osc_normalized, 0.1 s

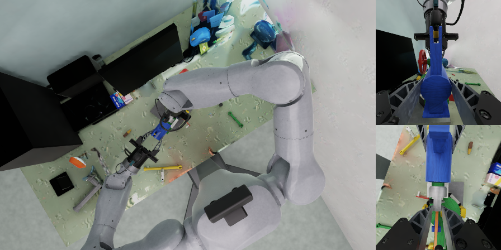R 354 8 190, -6 16 -99, 92 38 0, 14. L 312 110 173, 37 -93 0, -93 -37 0, 46. Camera 247 5 1154, 4 -2 -100, -50 -87 0

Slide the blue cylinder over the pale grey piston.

[0.005, -0.009, 0.002, 0.015, 0.007, -0.010, 1.00, 0.000, 0.000, 0.000, 0.000, 0.000, 0.000, 1.00]
